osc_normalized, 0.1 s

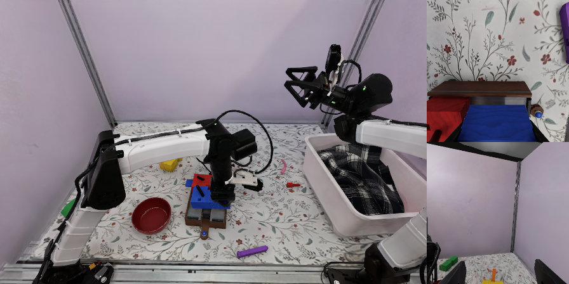R 359 -188 429, 24 92 31, 96 -28 8, 72. L 205 -21 114, 0 -13 -99, -100 8 -1, 60. Camera -172 9 649, 77 2 -64, 2 -100 -1

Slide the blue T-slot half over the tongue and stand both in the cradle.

[0.003, 0.002, 0.003, 0.000, 0.000, 0.000, -0.55, 0.002, -0.004, -0.004, -0.008, -0.003, -0.001, 0.61]
